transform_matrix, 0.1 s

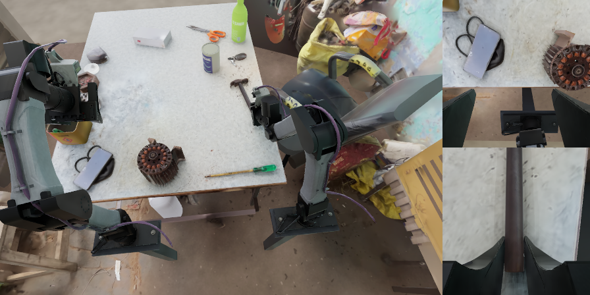R 463 -207 20, 87 17 -47, 21 -98 3, 20. L 275 351 322, 51 1 -86, -2 -100 -3, 87. Camera -158 -12 861, 48 -3 -87, -9 -100 -2
right matrix: 0.454 0.211 0.866 0.463 0.121 -0.977 0.175 -0.207 0.883 0.025 -0.469 0.020; gripper: 0.020
left matrix: 0.862 -0.024 0.506 0.275 -0.036 -0.999 0.015 0.351 0.505 -0.031 -0.863 0.322; gripper: 0.087

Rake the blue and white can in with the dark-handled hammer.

right matrix: 0.370 0.206 0.906 0.505 0.294 -0.951 0.096 -0.197 0.881 0.231 -0.413 0.050; gripper: 0.000
left matrix: 0.862 -0.024 0.506 0.275 -0.037 -0.999 0.015 0.351 0.505 -0.031 -0.862 0.323
